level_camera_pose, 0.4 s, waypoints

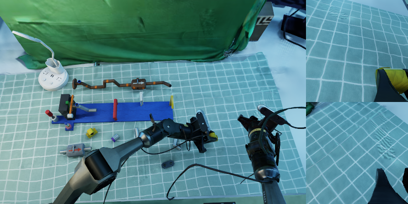R 402 748 281, 39 66 64, 81 9 -58, 28. L 245 810 240, 88 47 2, 13 -21 -97, 22. Camera 902, 1 90 43, 100 -2 0
R601687320539566564581509442028 L561703310588547502513479403022

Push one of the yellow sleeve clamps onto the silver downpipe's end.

R572681324499547588597521490038 L544692322592540505532436430010
